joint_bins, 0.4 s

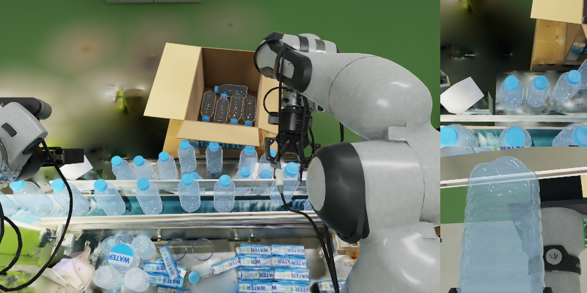R joints -2 23 3 -102 8 67 8, 375 -206 326, -84 13 -52, -14 -99 -1, 58. L joints 3 -65 6 -158 3 123 6, 349 296 507, 50 0 -87, -1 -100 0, 89. Camera 49 -30 1068, 49 -1 -87, -1 -100 0

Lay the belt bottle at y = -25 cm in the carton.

128 129 128 129 127 127 128 54 128 128 128 128 128 128 128 253
